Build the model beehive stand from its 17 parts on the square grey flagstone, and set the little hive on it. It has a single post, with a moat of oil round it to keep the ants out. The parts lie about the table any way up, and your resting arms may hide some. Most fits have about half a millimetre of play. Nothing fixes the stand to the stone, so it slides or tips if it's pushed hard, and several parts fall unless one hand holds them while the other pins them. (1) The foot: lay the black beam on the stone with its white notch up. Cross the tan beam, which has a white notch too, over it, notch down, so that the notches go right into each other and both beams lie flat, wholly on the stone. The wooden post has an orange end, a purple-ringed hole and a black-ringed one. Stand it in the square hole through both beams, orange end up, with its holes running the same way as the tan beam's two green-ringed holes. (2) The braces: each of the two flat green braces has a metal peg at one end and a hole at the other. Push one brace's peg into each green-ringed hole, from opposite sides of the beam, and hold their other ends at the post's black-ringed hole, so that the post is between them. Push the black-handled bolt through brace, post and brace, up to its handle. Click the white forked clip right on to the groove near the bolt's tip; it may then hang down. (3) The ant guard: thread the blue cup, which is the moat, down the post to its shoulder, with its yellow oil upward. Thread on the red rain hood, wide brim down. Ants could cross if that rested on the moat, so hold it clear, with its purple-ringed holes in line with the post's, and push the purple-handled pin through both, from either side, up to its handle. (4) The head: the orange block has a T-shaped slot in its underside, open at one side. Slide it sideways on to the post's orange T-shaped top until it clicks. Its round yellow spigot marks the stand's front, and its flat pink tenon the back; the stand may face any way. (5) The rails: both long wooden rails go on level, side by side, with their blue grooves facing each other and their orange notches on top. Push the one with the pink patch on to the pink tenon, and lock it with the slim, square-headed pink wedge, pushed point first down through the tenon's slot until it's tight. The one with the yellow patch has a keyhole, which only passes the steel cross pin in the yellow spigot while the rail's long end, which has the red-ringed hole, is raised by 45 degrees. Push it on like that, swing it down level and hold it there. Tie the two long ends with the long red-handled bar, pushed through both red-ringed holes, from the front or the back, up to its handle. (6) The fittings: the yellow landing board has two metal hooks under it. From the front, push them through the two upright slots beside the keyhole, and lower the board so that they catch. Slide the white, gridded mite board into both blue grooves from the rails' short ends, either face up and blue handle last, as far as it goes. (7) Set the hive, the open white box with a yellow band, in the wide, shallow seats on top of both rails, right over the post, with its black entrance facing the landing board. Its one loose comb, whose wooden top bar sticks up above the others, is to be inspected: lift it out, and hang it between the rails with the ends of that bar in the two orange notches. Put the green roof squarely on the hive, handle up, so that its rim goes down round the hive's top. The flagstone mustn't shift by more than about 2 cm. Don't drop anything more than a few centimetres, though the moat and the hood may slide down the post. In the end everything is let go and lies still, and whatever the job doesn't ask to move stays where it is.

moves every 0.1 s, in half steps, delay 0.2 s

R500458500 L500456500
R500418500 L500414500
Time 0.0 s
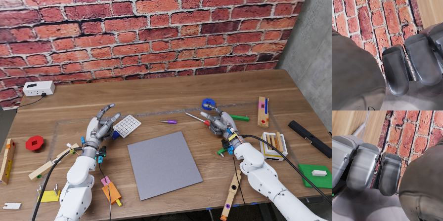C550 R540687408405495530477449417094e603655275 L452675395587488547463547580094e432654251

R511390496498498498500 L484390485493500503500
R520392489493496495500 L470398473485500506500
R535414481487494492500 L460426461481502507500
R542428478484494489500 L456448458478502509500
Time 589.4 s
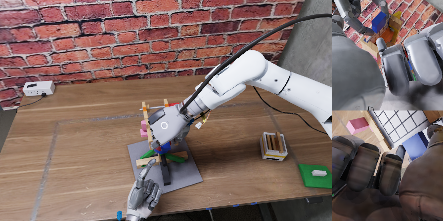C550 R501653349492591540598499522041e607596321 L490658328556428541528563572058e473650185

hold
R501482492
R505462485
R503450480
R504452478
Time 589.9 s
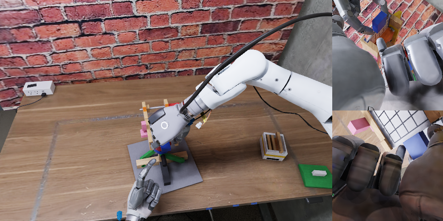C550 R501651348492592539598499522042e608595321 L490658328556428541528563572058e473650185

R503472484
R503490494
R503500496
R501500496
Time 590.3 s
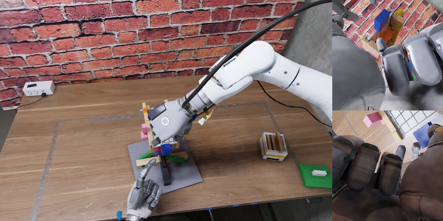C550 R501644346491591540598500522042e609591321 L490658328556428541528563572058e473650185

R501500496
R501500496
R501500496
R501500496
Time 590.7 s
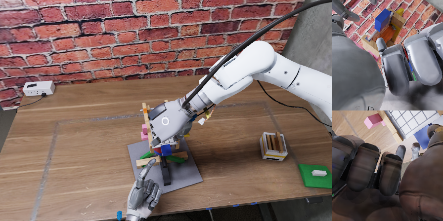C550 R501644346492591540598499522042e609591321 L490658328556428541528563572058e473650185

R501500496
R501498496
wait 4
R510498504492502513540
R517498509483504528540
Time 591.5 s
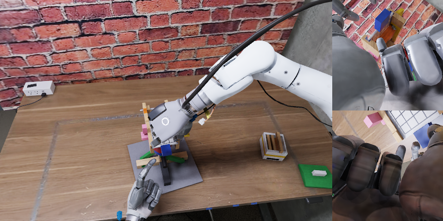C550 R501644345492591540598499522042e610591320 L490658328556428541528563572058e473650185

R528502517478506533531
R528504513478506533514
R528506513478508533507
R529508511476508533500
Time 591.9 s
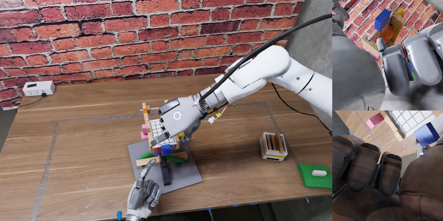C550 R505643347475592531596519520088e616596316 L490658328556428541528563572058e473650185

R530510513476508533500e530524466
R530510513476510533500e525520470
R532512513477510531500
R531516511477510531500
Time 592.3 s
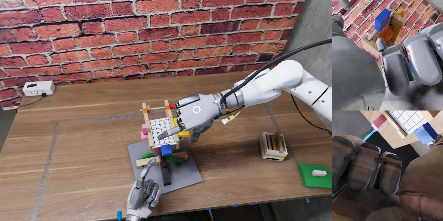C550 R510643349455587519589544511091e622603309 L490658328556428541528563572058e473650185

R530512515477512531500
R532514515477512531500
R534516516477514529500
R534518516477514529500
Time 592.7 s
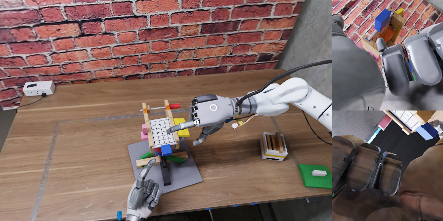C550 R516644351437577509577563498091e625608304 L490658328556428541528563572058e473650185

R534518514477514529500
R535520512477516529500
R533520509477516529500
R533522509477516529500e485584457
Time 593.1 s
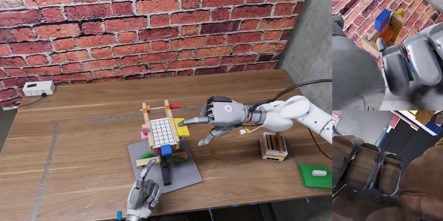C550 R522645354423563505561577481091e626615299 L490658328556428541528563572058e473650185

R533518511477518529500
R538512514477520531500
R542512517477522529500e472582445
R540512515477522531500
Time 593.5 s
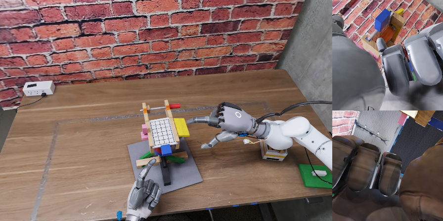C550 R528648355412548504543583463091e623628292 L490658328556428541528563572058e473650185

R542516515477524529500
R541518511477524527500
R539522508478522525500
R538524506478522525500e481544442
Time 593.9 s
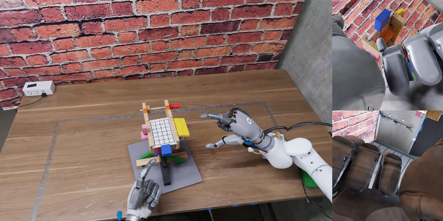C550 R535649358405530512519582446091e619641282 L490658328556428541528563572058e473650185

R537522508478524525500e478546436
R541524507476526522500
R543524507476526520500
R538526502476524520500
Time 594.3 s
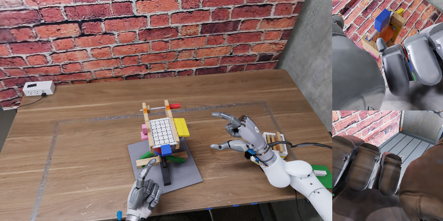C550 R542652360404515523496574433091e616648272 L490658328556428541528563572058e473650185

R534526501476526520500e470536420
R534528501477526519500e463536415
R544524503477528519500
R548522506479530517500
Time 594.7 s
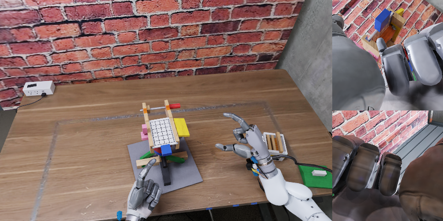C550 R549656361408506538474560425091e613654258 L490658328556428541528563572058e473650185

R541526498477528515500
R539528498475528514500
R541526498475528514500e462510419
R539526498477530515500e456508422
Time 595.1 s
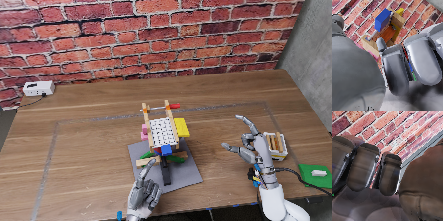C550 R558660363417503555452544424091e609657244 L490658328556428541528563572058e473650185

R546524501478532513500
R548524502476530510500
R545526499476530510500
R545528499476530508500
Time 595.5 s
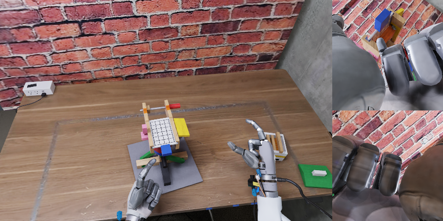C550 R566665364429506570433527430091e602658230 L490658328556428541528563572058e473650185

R545528499476530508500
R547526499477532506500
R547528499475532506500
R547528497475530504500
